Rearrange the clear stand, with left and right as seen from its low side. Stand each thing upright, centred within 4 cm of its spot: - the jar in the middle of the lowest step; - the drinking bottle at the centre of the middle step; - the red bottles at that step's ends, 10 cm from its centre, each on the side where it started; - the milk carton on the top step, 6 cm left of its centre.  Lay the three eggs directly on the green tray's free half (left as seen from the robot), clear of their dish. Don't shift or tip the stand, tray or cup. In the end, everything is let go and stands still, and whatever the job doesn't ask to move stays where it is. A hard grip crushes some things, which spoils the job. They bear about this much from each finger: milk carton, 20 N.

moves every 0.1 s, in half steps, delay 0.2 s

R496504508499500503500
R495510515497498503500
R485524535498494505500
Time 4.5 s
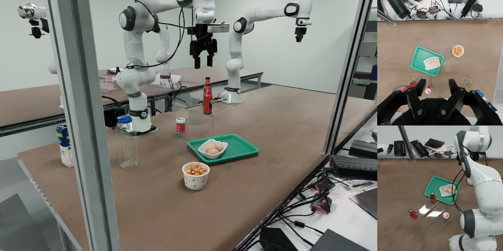C521 R515543532502600502430502429065e431490614

R476534556498492505500
R463552584497486503500
R450564606497480503500
R437578630497472503500
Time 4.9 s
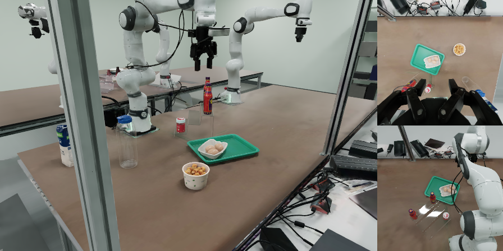C521 R515547537499600503432502427065e430490617

R428588644497466503500
R424596652496460501500
R421602653496458501500
R422604651496456500500
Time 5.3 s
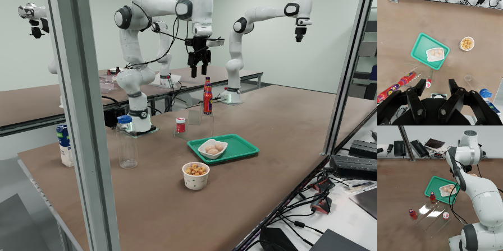C521 R510558554496600505442501419065e420488627

R423606648497454499500
R426608645497454499500
R430610644499454498500
R437618639499458496500
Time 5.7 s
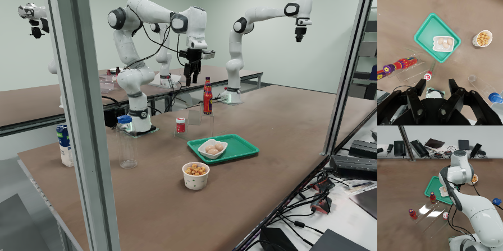C521 R501573577491600504460500408065e407489638

R440624631499460496500
R447630609499464496500
R454634590499468496500
R476636560499476498500
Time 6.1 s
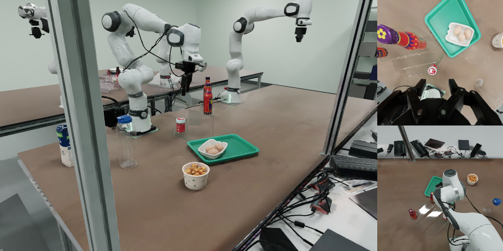C521 R492591597488599502480500402065e395493644

R493636539502482499500
R503622520503488501500
R506610511503494503500
R508582505
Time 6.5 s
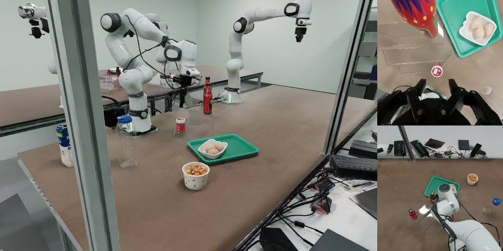C521 R488611607488599500492499400065e393494644

R508558504
R502532499
R496514495500500496500
R496502495
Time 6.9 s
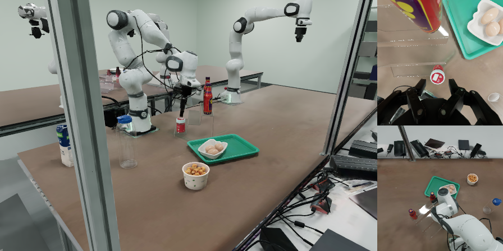C521 R488624608485599501494500400065e402490640

R496498495500500494500
R498496494
R500494494
R500492494
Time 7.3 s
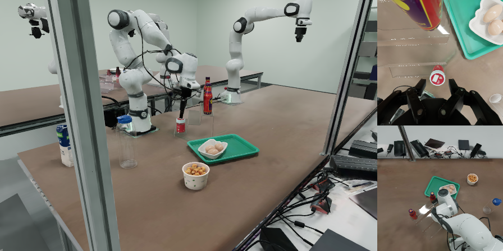C521 R487626608485599501494500400065e404490640

R500492494
R500492494
R498494494
R498494494
R499494496
R499494498
R499496498
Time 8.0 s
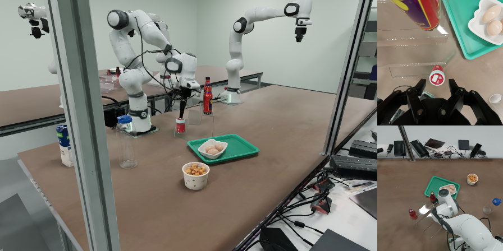C521 R487626607486599501494500400065e403490640

R499496498
R499496498
R499496498
R501496497
R499496498
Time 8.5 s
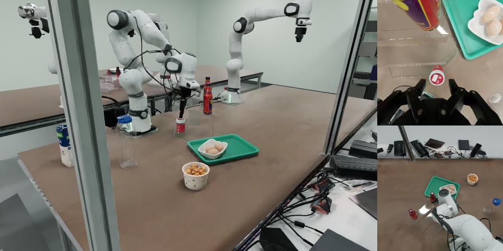C521 R487625607486599501494500400065e402490640

hold
hold
hold
hold
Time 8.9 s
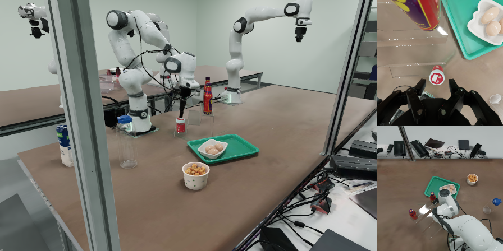C521 R487625607487599501494500400065e402491641

hold
hold
hold
hold
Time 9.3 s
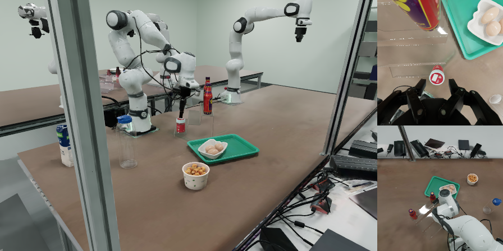C521 R487625607488599501494500400065e401491641

hold
R499512503
R496522506
R494546507
R495566508
R496568508
R499564509
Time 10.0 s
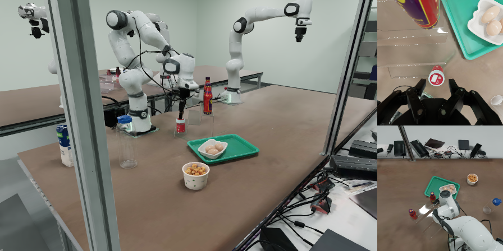C521 R487628607489599500494500400065e402490641

R502544506
R504526505
R506514504
R506506504
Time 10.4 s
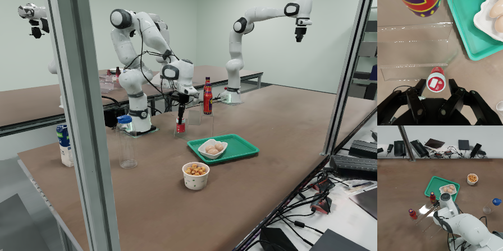C521 R486635608489599501494500400065e408489638

R508504504499500503460
R507504502499500503460
R505504502499500503460
R505504502499502503460
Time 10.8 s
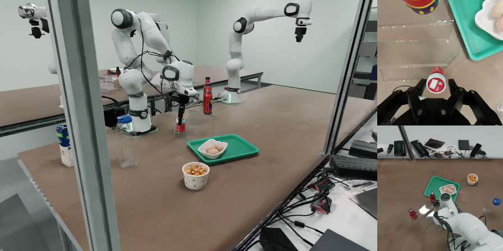C521 R486636608489599501495500400059e409489637

R505504502500502504460
R505504502500502504460
R505504502
R505504502
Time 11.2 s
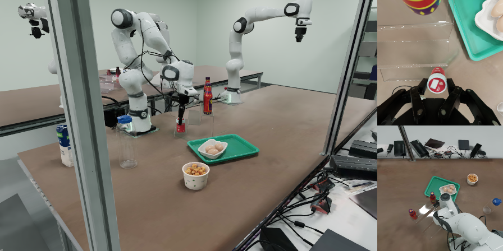C521 R486636608489599501495500400054e409489637

R505504502
R505504502
R503504503
R501504502
R498504501
R496504501
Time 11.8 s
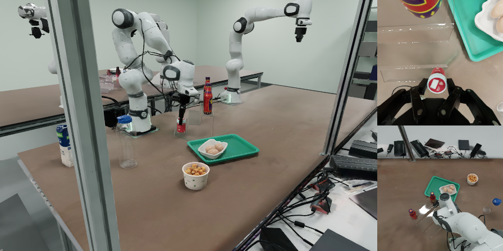C521 R487636608489599501494500400054e410489637

R494504502
R494504502
R492504501
R492504501
R492504501
R490496502
R486486503
R486460503
R486436503
R494392500
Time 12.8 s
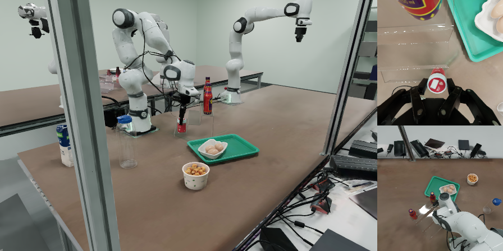C521 R487636608488599501494500400054e410489637

R499358498499498496490
R502322499498496494490
R501300502498496494490
R500290506500492494490
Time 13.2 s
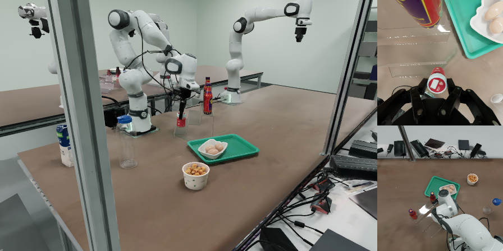C521 R487624608485599501493500400054e402491641

R498288507500492496490
R500290511500490496490
R500294513501490497490
R508298521502490499490
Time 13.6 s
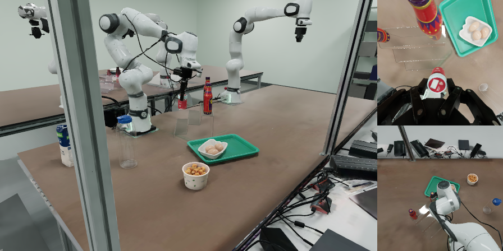C521 R489595609487599501493500400054e389496647

R512302526500490500490
R515322535501490502490
R519342544501490502490
R516388554501494504490
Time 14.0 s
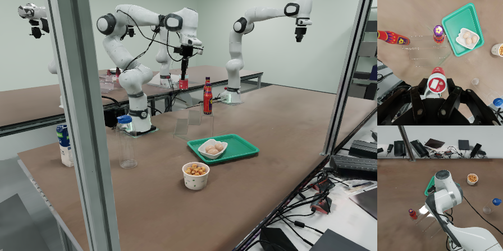C521 R490566612489599500496499400054e385498649

R514422561501496504490
R502472568
R492504571
R476552569503498503490
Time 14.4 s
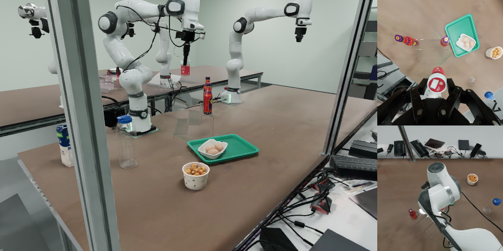C521 R493550619489599498499498400054e387496647

R464592565
R456638553504498499490
R456670542502498495490
R457688529502498493490
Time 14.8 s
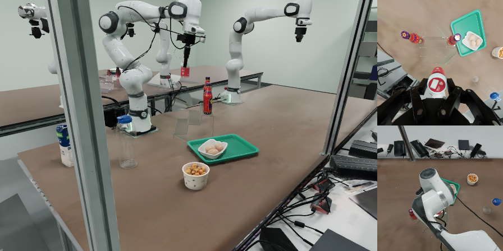C521 R492556629485599499501499400054e386497648

R459696522499498492490
R467698514499498492490
R472698510499498492490
R482688509501498491490
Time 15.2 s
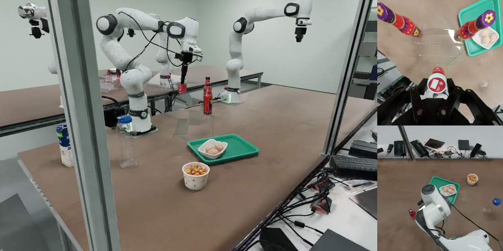C521 R487583633484599500503500400054e381500649

R491678510501498491490
R497650510502498493490
R499628509
R501600508
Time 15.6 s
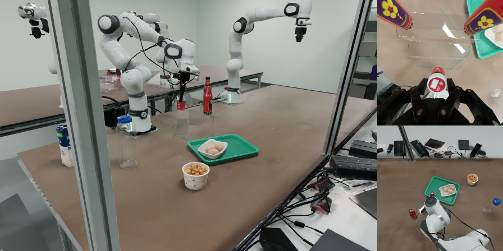C521 R485611634486599499503499400054e383499648

R501584508
R501564508
R501552508
R500540506
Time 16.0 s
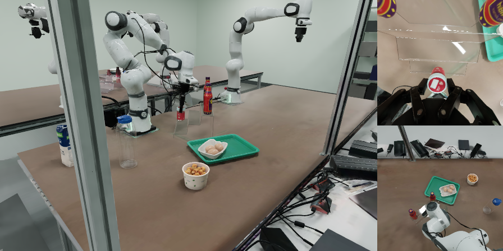C521 R485627634487599499504499400054e393494646

R501532504
R501524502
R500520500
R500516500
